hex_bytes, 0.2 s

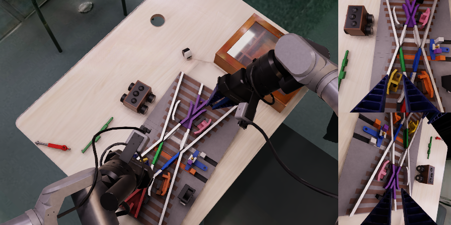R 116 920 347, -60 77 -21, -79 -55 26, 20. L -71 933 202, 29 82 50, 87 0 -49, 30. Camera 1024, 0 94 34, 100 0 0

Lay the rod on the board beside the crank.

800800800800800800CDF7A66BC7D080E7E07E69EB
